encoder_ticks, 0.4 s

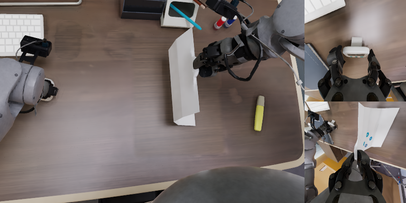R joints -10 -40 15 -113 33 57 54, 361 -70 258, 2 48 -88, -4 -88 -48, 8. L joints 62 -38 -45 -97 34 15 -62, 382 306 30, 21 -5 -98, -27 -96 0, 72. Camera 155 186 850, 20 -23 -95, -9 -97 21
1936,1593,2223,767,2420,2698,2668,8,2759,1619,1532,947,2429,2218,1337,72

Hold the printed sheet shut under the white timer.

2047,1465,2031,828,2598,2700,2453,0,2759,1619,1532,947,2429,2218,1337,61
